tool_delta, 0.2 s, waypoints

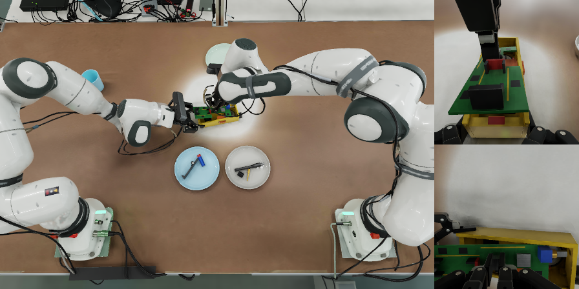R -15 981 536, -29 95 -12, 93 30 19, 12. L -80 1037 513, 79 59 16, 20 1 -98, 71. Camera 1055, -1 94 35, 100 1 0

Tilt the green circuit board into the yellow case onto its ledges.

R499498507497501500488 L492497504500498499460
